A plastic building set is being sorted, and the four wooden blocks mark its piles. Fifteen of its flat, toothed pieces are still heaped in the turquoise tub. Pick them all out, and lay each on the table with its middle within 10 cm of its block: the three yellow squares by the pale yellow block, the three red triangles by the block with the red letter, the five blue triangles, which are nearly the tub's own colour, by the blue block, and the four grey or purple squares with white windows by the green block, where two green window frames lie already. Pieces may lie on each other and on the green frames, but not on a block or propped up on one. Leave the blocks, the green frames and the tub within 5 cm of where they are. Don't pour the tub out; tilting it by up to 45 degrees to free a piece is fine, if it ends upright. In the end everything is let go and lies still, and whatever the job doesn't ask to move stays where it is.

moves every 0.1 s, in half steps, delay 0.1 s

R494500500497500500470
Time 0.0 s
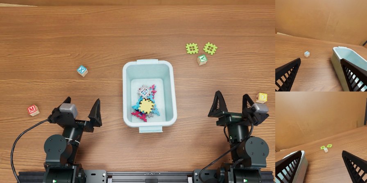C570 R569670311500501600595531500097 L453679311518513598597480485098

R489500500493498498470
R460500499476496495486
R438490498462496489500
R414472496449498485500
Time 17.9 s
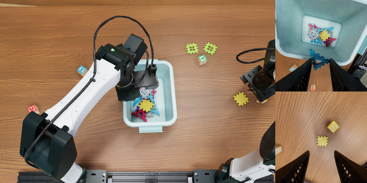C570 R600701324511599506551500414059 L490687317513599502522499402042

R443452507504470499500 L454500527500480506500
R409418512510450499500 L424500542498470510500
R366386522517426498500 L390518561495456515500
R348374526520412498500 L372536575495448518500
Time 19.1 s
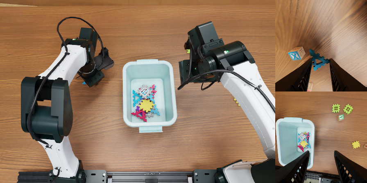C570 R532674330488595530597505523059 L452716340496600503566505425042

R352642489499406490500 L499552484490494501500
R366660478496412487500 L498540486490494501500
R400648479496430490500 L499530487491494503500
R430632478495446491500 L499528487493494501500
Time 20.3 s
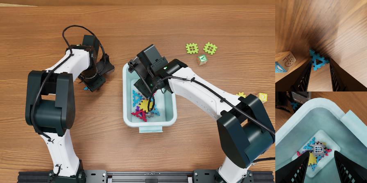C570 R503702333474593527568498573059 L451723338495600499568503427042

R499540479490496496500
R499540479490496496500
R499534482492498497500
R497520489
R497506497
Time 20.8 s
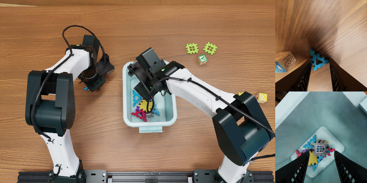C570 R503707330475594522567500574059 L451723338495600499568503427042

hold
hold
hold
R494504500 L501498501500502500516
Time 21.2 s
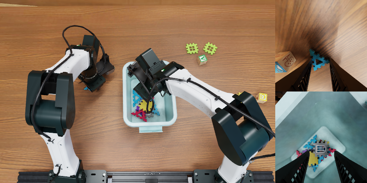C570 R503707330475594522567500574059 L451723338495600499568503427042

R486508500497498500500 L500498500500500500516
R493528496496498498500 L500498500500500500509
R500542497496500498500
R503536500
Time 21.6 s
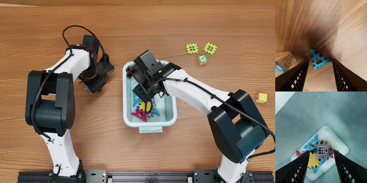C570 R501711330475594521566501575059 L451723338495600499568503427057

R507530499
R504514502
R503504503
R503500503
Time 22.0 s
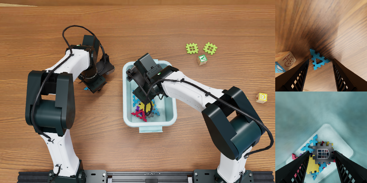C570 R502715330476595520566501575059 L451723338495600499568503427057

R503500503
R503500503
R503500503
R503500503
R503500503
R503500503
hold
R501500501500500500479 L501484513504500499500
R501500501500500500479 L504470521507500499500
R494486508501500501490 L502442520507500499500
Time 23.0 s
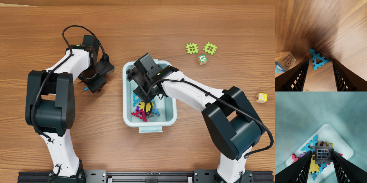C570 R502715330476595520566501575046 L451723338495600499568503427057

R488470514504500504495 L501416518507500499500
R487464515504500504495 L502396517510500499500
R487460515504500504495 L502380520513500499500
R487434512504500504505 L502400517513500499500
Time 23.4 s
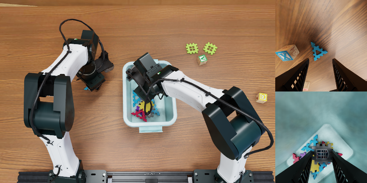C570 R501714330476595519566502575044 L451714337494600495568500427057

R488412508 L501426516511500497500
R500380494504500502500 L503454511507500499500
R512352483506500500500 L503468511507500499500
R536346463504500496500 L502472514510500499500
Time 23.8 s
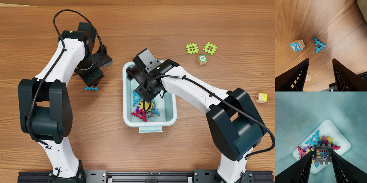C570 R504708326481597512566504575044 L451706337494600496568501427057

R551358446503500492500 L501476513510500499500
R555398442500500489500 L501474513510500499500
R551428449503500489500 L501476513510500499500
R533460471506500492500 L501478513507500499500
